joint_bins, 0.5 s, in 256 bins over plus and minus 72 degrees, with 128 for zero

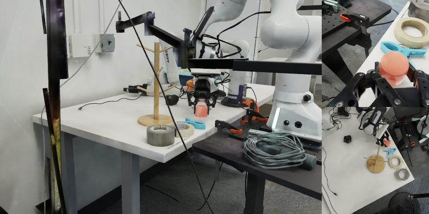R joints -31 34 19 -128 22 116 19, 360 41 51, -50 61 -62, 76 65 3, 53. Camera -438 1035 391, 71 -66 -25, -68 -73 1

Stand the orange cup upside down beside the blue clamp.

128 131 127 129 128 130 128 39
